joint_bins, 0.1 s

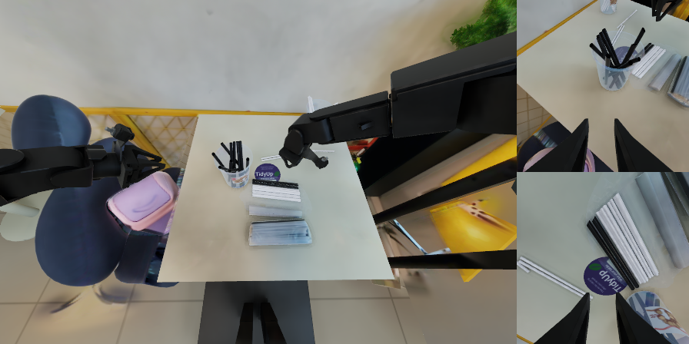R joints -80 22 122 -86 87 14 -53, 543 -105 160, -1 0 -100, -78 63 1, 25. L joints 26 -77 -56 105 59 -21 -12, 467 292 264, 47 -62 -63, -79 -61 0, 25. Torso joints 0. Base. Camera 219 25 654, 50 -2 -87, 0 -100 3

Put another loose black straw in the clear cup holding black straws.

135 132 128 131 140 114 137 65 128 128 128 128 128 128 128 67 128 128 128 128
